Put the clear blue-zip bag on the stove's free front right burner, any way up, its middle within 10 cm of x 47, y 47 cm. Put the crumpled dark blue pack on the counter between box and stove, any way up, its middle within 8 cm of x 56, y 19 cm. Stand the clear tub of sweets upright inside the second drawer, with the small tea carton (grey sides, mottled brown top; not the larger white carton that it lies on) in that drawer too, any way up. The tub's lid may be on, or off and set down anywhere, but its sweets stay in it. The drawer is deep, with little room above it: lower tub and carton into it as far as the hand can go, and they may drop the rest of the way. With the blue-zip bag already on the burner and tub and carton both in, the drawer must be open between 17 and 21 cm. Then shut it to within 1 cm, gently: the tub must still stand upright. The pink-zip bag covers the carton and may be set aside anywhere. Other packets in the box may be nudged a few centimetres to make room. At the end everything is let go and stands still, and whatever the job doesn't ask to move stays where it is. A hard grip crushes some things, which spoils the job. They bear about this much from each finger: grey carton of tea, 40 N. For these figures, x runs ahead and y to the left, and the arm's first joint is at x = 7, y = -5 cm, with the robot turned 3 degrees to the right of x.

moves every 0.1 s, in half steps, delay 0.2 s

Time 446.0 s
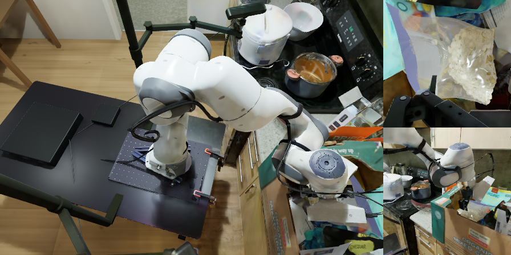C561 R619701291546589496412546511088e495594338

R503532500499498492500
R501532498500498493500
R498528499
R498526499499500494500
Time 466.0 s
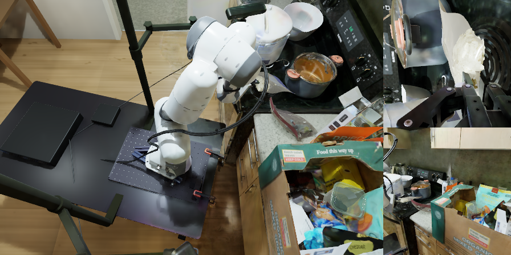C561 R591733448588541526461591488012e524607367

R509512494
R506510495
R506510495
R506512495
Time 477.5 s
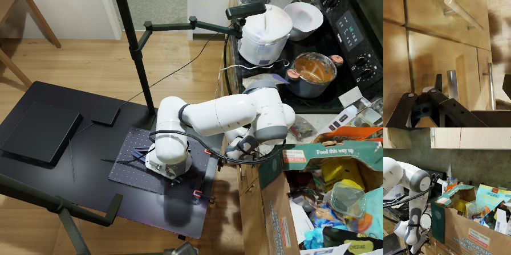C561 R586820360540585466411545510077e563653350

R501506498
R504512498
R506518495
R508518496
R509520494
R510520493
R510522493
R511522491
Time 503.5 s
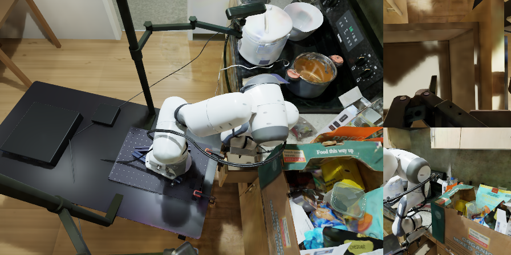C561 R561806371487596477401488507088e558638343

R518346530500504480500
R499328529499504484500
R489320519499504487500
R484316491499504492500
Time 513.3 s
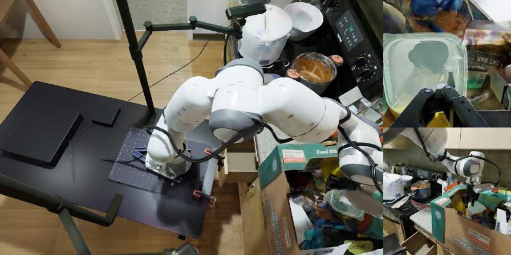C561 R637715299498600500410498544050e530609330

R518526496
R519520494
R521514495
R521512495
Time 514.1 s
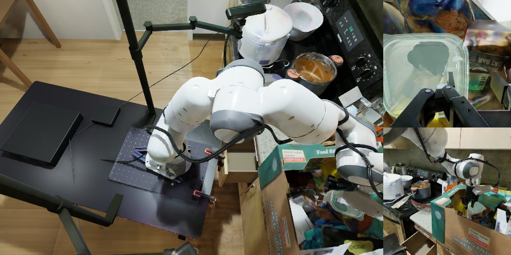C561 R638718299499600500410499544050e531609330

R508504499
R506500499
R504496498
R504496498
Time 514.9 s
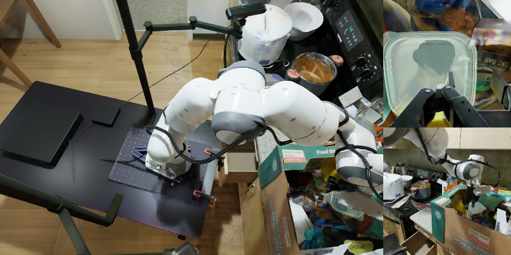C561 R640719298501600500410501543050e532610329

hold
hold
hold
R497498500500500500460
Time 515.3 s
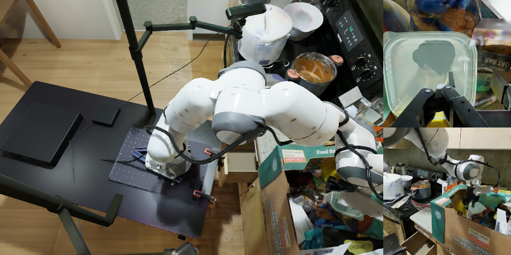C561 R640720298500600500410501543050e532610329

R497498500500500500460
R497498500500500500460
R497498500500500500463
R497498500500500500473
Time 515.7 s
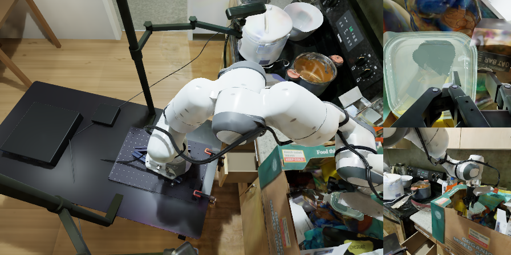C561 R640720298500600500410501543033e532610329

R497498500500500500483
R497498500500500500492
R497498500500500500495
R497498500500500500495
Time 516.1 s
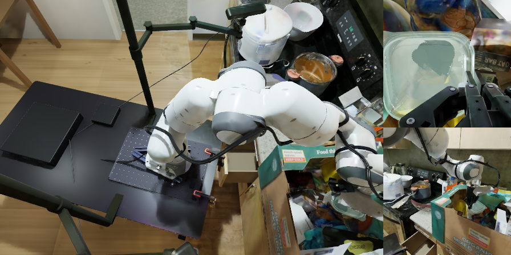C561 R640720298501600500410501543006e532610329

R497498500500500500495
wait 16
R501472498
R501446498
R501422498
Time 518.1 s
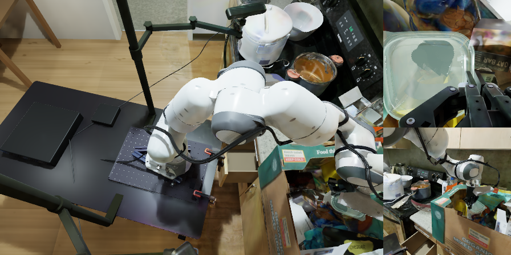C561 R639719298500600500410501543006e531610329

R503408500
R507404500
R507406500
R510436500
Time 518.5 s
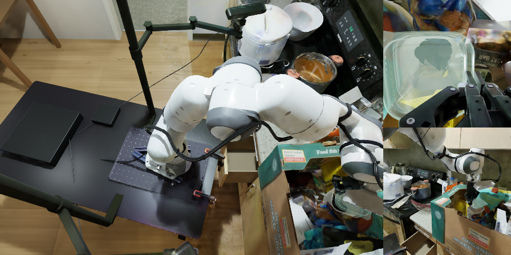C561 R638709298500600499410501543006e528607330

R511466498
R511490498
R511504498
R513506499
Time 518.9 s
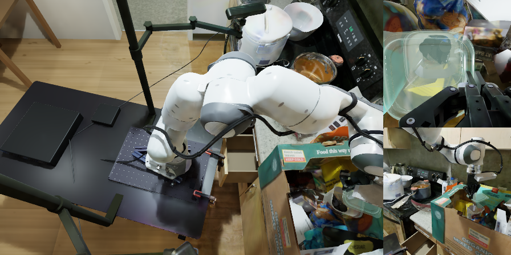C561 R638699298501600499410501543006e525605332

R513506499
R513504499
R510502500
R507500500
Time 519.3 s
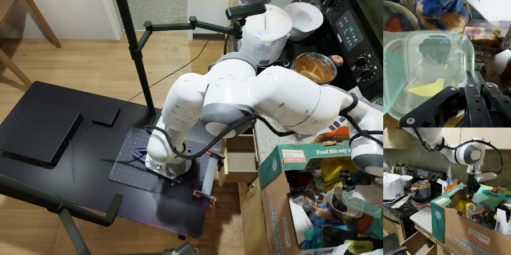C561 R638699298500600499410501543006e525605331

R504500501
hold
hold
hold
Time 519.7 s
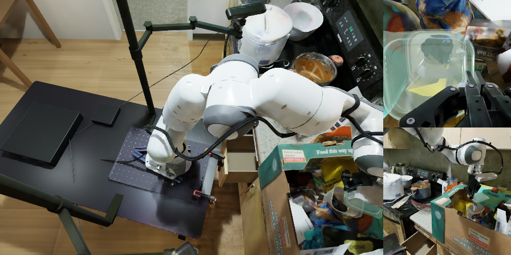C561 R640699298500600499410501543006e527606331

hold
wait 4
R481456516500500503495
R464414528502500507495
R447404543502500507495
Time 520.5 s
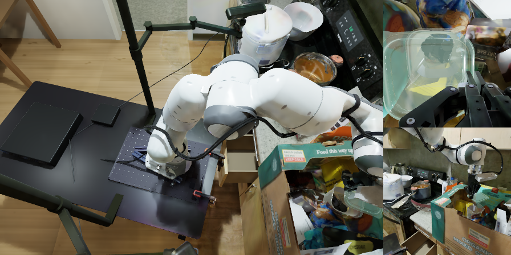C561 R640699298500600500410500543006e526606331

R433408550502500507495
R424428553
R438460541
R429484543499504504495
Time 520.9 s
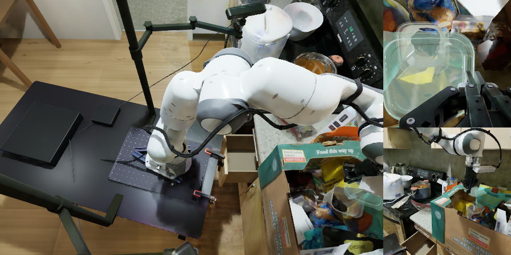C561 R634687304496600502409496542006e522603333

R419498547501504506495
R407504556501506508495
R421504547499506504495
R417500549499506504495
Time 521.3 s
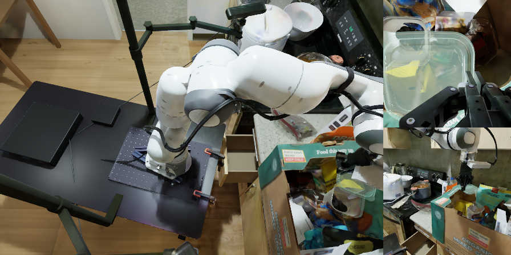C561 R626683310494600504409493540006e515599336

R413500551499506504495
R404500556499506504495
R420500545498508503495
R419500547498508503495
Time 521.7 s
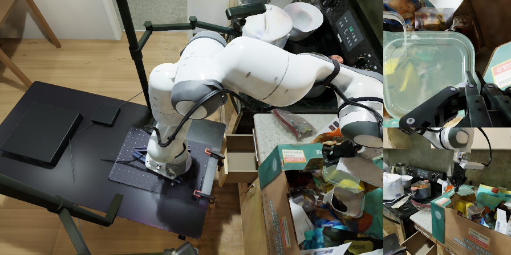C561 R616683317490599505409489540006e507596340

R415500549498508503495
R406502555499506504495
R421502544499506502495
R425508542499506502495
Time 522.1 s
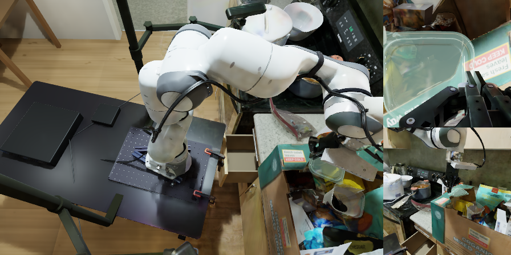C561 R606683323487599506409486540006e499594343

R431512536499508502495
R435518534498508503495
R440518531498508503495
R452514525497506500495
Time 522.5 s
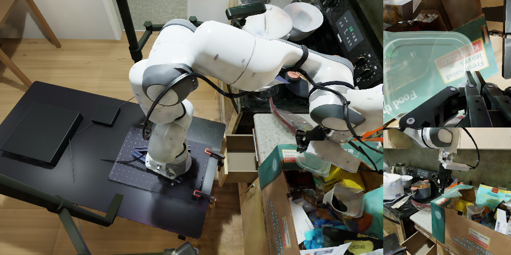C561 R597683329485599507410483539006e491593346

R465518517497506500495
R476520510497506498495
R482524507497508498495
R489526505497508498495
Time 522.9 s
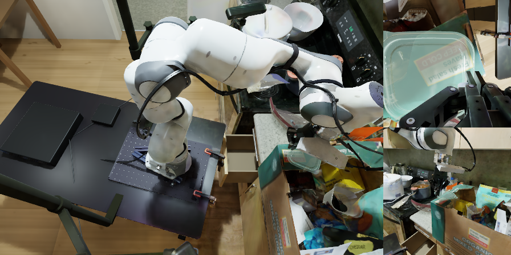C561 R591685333483598508410481539006e488593348

R493526502496508495495
R498526503496506495495
R500524503496506492495
R500518503496506492495
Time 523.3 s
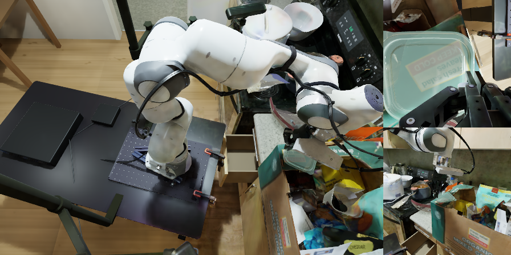C561 R589688333481598508410480539006e487593348

R503514502496506492495
R502510501495506494495
R502510501496506495495
R500510503496506495495
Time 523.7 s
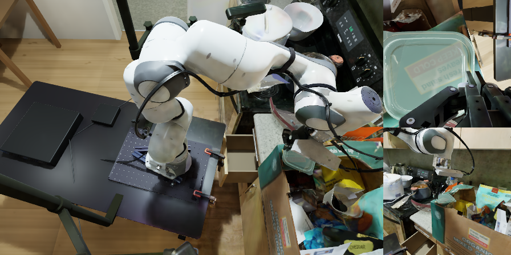C561 R589690333482598508410480540006e487593348

R500510503496506495495
R499508502496506495495
R497506500
R496504499
R496504499
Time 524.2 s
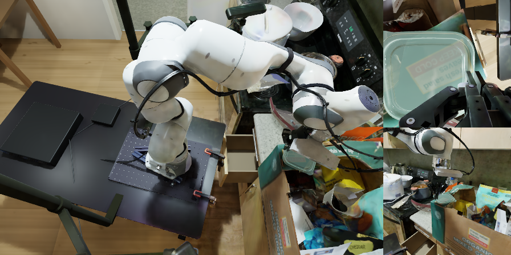C561 R590690334484598507411482542006e486593348

R497502498
R498502496
hold
hold
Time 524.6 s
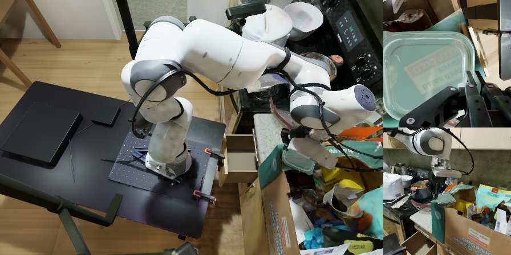C561 R589690334485599507411484543006e485593348

hold
hold
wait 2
R501500498499498502539
R501500498499498502539
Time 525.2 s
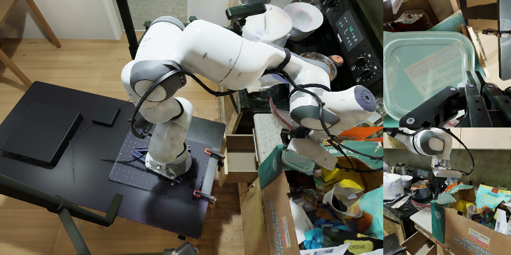C561 R589691334485599507411483543006e485593348

R501500498499498502537
R503496500500498500527
R503494500500498500518
R503494500500498500508
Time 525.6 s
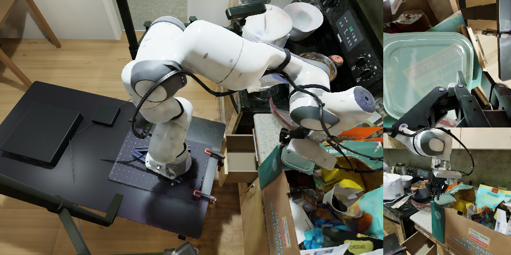C561 R589691334484598507411483543031e485593348

R503494500
R503494500
R503494500
R503496500
hold
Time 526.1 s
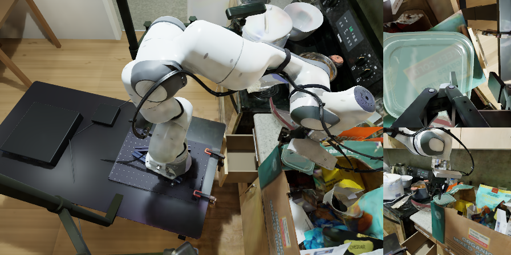C561 R589691334484599507411483543044e485593348

hold
hold
R498468499
R502438497
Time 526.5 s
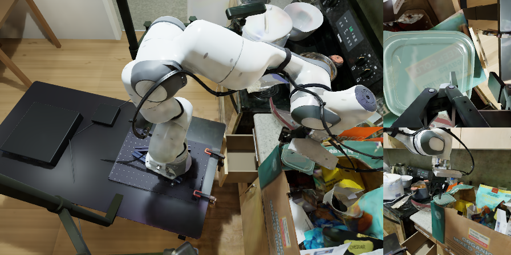C561 R590691334485599507411483542044e485593348

R529432481498500496500
R553442465498502493500
R562460456496502492500
R572484449498502493500
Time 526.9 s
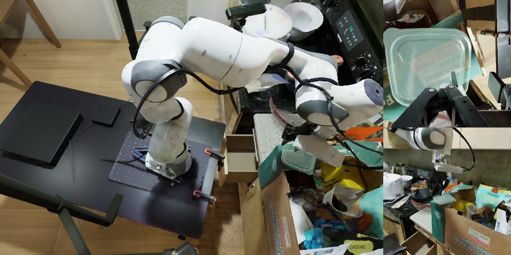C561 R591684333485599506411484542044e486593348

R580502445498500493500
R588512440498500493500
R578514451498500493500
R584512450497500490500
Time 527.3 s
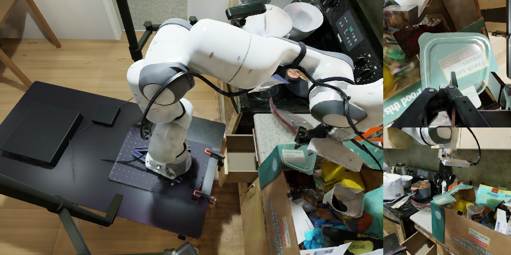C561 R600680326488599504410488542044e491593346

R589510449497500488500
R596508444495500486500
R581508453497500488500
R583514451497500488500
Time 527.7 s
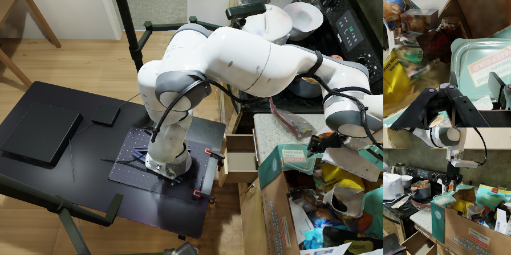C561 R609681320490599503410490542044e499594343

R587518449497500488500
R593522444498500486500
R579520453497500488500
R573536454498500489500
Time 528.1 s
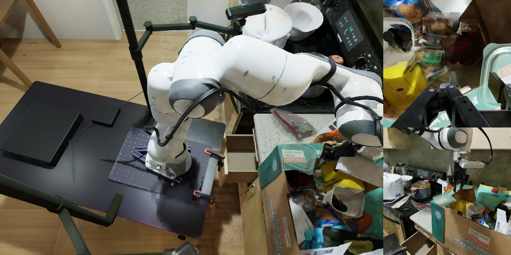C561 R620683313495600501410495542044e508597339

R569550456499500492500
R565556458499500492500
R561570460499502494500
R554576463
